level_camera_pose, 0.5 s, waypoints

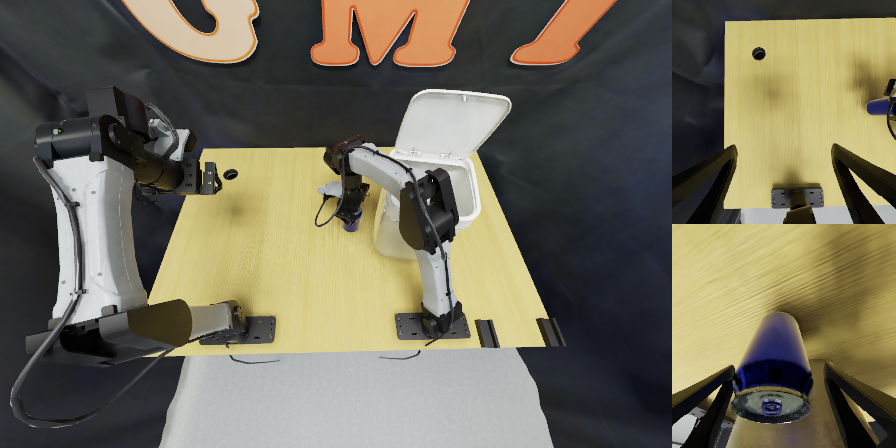R 61 648 417, 10 99 -6, 36 2 93, 93. L -316 425 344, 0 89 46, 100 0 1, 98. Camera 738, 1 87 50, 100 -1 0
R515662354510599494536502593093 L421606336500589546600500501098

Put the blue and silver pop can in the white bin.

R514661353507600497532500595094
